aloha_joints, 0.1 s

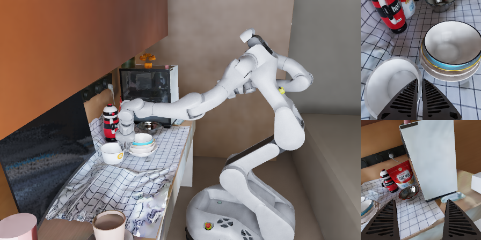R joints -126 16 9 -165 16 -24 14, 342 -253 229, 93 3 -37, -8 -96 -28, 119. L joints 11 55 41 -73 -6 16 -64, 625 304 76, 31 -42 -85, -93 -33 -17, 10. Base. Camera -195 1767 850, 30 -89 -34, -95 -32 0
[0.193, 0.964, 0.708, -1.276, -0.107, 0.276, -1.125, 0.09, -2.204, 0.271, 0.165, -2.879, 0.286, -0.419, 0.237, 0.99, 0.000, 0.000, 0.000]

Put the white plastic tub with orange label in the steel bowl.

[0.190, 0.970, 0.703, -1.303, -0.106, 0.299, -1.134, 0.00, -2.204, 0.271, 0.165, -2.879, 0.286, -0.419, 0.237, 0.99, 0.000, 0.000, 0.000]
